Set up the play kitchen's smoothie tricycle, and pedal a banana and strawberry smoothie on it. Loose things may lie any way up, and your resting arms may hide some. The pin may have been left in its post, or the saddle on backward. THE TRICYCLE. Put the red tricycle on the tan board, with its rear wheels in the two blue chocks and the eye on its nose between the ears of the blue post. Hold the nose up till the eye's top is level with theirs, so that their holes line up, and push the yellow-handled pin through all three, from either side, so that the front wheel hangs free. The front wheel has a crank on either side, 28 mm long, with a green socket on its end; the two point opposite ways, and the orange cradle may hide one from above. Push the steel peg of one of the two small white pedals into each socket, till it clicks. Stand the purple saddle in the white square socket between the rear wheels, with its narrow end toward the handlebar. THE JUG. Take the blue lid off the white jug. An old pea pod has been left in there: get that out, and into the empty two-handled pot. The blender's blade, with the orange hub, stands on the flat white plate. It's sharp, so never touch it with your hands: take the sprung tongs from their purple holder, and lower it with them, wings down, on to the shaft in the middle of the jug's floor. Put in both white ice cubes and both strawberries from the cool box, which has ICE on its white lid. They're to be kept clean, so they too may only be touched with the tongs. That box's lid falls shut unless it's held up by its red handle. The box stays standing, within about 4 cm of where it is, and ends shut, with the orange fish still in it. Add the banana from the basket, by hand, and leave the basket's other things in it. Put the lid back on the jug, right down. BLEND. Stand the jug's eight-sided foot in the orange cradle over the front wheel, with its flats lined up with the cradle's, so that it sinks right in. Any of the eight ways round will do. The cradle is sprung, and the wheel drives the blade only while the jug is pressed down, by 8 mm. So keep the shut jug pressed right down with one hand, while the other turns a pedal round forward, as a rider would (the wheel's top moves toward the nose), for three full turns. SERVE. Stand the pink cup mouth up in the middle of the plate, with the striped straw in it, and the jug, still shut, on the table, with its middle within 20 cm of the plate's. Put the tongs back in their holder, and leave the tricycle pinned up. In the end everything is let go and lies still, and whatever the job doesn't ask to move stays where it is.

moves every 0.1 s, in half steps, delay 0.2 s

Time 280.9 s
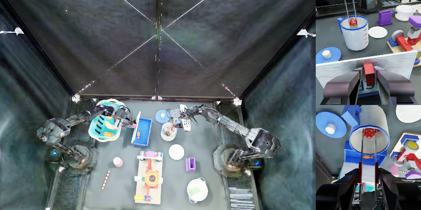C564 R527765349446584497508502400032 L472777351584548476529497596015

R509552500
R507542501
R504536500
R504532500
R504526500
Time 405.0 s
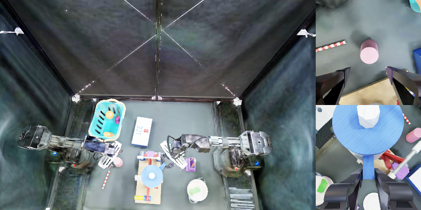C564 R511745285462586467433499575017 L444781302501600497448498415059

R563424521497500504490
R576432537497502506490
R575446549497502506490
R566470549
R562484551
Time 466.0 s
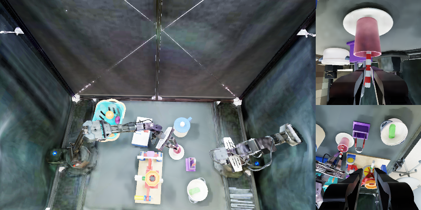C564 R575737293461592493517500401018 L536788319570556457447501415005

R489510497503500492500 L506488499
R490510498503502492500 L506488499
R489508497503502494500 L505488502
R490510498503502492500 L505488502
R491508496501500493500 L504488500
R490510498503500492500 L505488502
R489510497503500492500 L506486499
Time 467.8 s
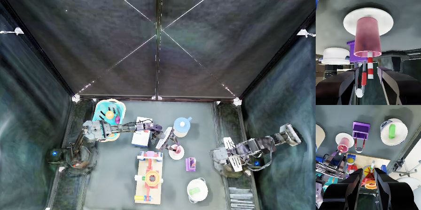C564 R575737293461592493517500401018 L536788319570556456447500415029

R490510498503502492500 L503490501
R489510497503502492500 L503490501
R492510497503502492500 L504490503
R491510496503500492500 L503490501
R491510496503500492500 L503492501
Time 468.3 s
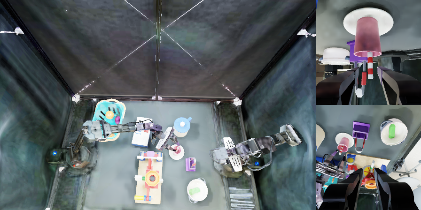C564 R575737293461592493517500401018 L536788319570556456447500415029

R491510496503500492500 L503490501
R491508496501500493500 L473470517
R491510496503500492500 L443448529499502498500
R489508497502502495500 L426412527508510494500
R489510497503500492500 L424392519515518490500
R491510496503500492500 L426394491520528487500
R491510496503500492500 L425402473524534485500
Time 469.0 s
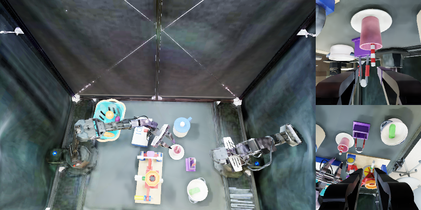C564 R575737293461592493517500401018 L527780322569556455444502417029

R491510496503500492500 L425416469524536485500
R492510497503500492500 L424422472524536485500
R491510496501500493500 L424434474524536485500
R491510496503500492500 L424440476526536484500
R489508497502502495500 L425448473526536484500
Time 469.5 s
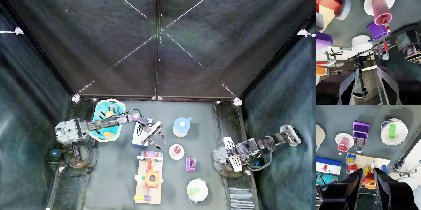C564 R575737293461592493517500401018 L512760316562558447426522437029

R490510498503502494500 L425452473524534485500
R489510497503502492500 L425458473524534485500
R491510496503500492500 L427462472524534485500
R491510496501500493500 L451478485516522492500
R491510496503500492500 L451482483516524492500
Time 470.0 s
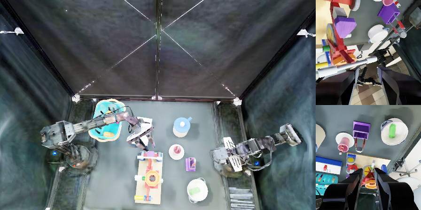C564 R575737293461592494517500401018 L496748309554561442416541465029

R492510497503500492500 L444478479520528490500
R490510498503502492500 L432472472522534486500
R492510497503502492500 L429472472525536487500
R490510498503500492500 L428476470525536487500
R489510497503500492500 L429476467525538487500
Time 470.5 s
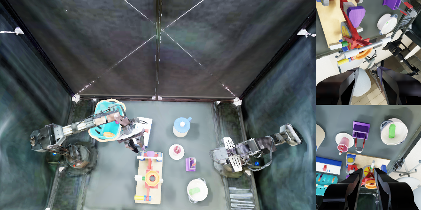C564 R575737293461592493517500401018 L483742304547566441415552490029

R489508497501502493500 L428480465525538487500
R489510497501502493500 L431480466525538487500
R490510498503502492500 L431480466525538487500
R489510497503502492500 L431482466525538487500
R489508497503502494500 L431484466523540488500
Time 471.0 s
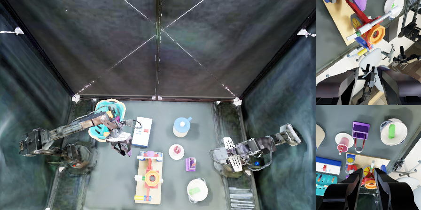C564 R575737292461592493517500401018 L468734297539572443424560524029

R489510497503500492500 L432488468524538490500
R491510496503500492500 L432490470526538489500
R489508497501500493500 L432492470526538489500
R492510497501500493500 L434494469525540487500
R490510498503502492500 L434498469524538490500
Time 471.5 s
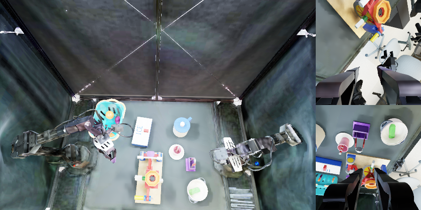C564 R575737292461592493517500401018 L451729290532579448441560554029

R490510498503502492500 L436506468524538490500
R490508498503500494500 L437512470526538489500
R491508496502500495500 L441520472524538490500
R491510496501500493500 L447524476523534492500
R491510496503500492500 L461524482518526495500
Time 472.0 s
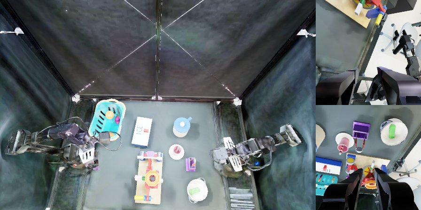C564 R575737293461592493517500401018 L435728282528585455467553578029

R491510496503502492500 L472526485514520497500
R490510498503502492500 L481526490512514498500
R491510496503500492500 L488526490511512499500
R492510497503500492500 L491524491508510498500
R492510497503502492500 L495522494506508499500
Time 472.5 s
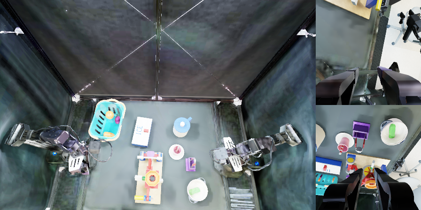C564 R575737293461592493517500401018 L426731278526588460484545588029

R489510497503502492500 L497520495507506501500
R491510496503500492500 L496520493505508502500
R491510496503500492500 L497520490507508501500
R489510497501500493500 L499520494507506501500
R491510496503500492500 L502516495505504502500
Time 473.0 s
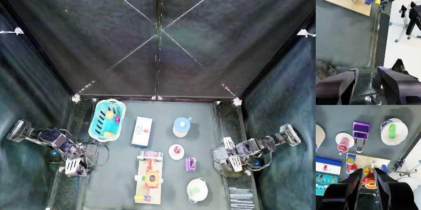C564 R575737293461592493517500401018 L423733277526589462490542590029

R491508496503500492500 L507514496
R489510497503502492500 L508512498
R489510497501500493500 L510510497
R491510496501500493500 L510510497
R489508497503502494500 L508510498
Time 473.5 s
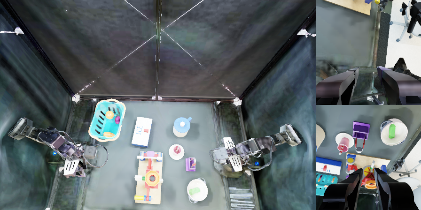C564 R575737293461592493517500401018 L422734277527589463492541591029

R490508498503502494500 L508510498
R491510496503500492500 L508512498
R489510497501500493500 L510510497
R489508497501500493500 L510510497
R490508498503502494500 L510510497
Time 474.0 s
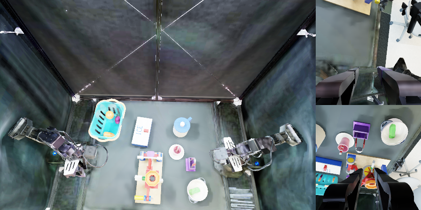C564 R575737293461592493517500401018 L422734277527589463492541591029

R490510498503502492500 L508510498
R491508496501500493500 L508512498
R491510496503500492500 L508510498
R490510498503502492500 L510510497
R490510498503502492500 L510510497
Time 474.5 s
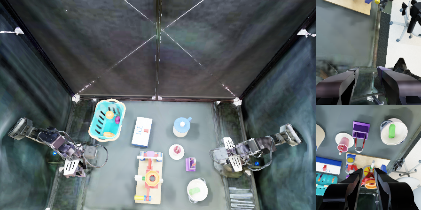C564 R575737293461592493517500401018 L422734277527589463492541591029

R491508496501500493500 L508510498
R492510497503500492500 L508510498
R490510498503502494500 L510510497
R490510498503502494500 L510510497
R491510496503500492500 L508510498
R491510496501500493500 L510510497
R491510496501500493500 L510510497
R489510497501502493500 L510510497
R490508498503502492500 L510510497
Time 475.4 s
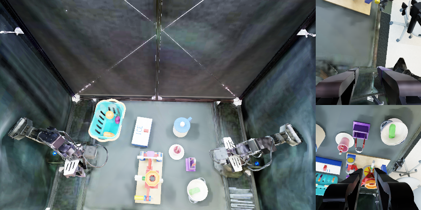C564 R575737293461592493517500401018 L422734277527589463492541591029

R492508497503500492500 L510510497
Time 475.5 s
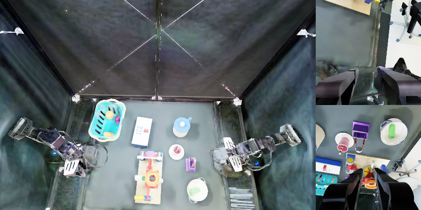C564 R575737292461592493517500401018 L422734277527589463492541591029

done
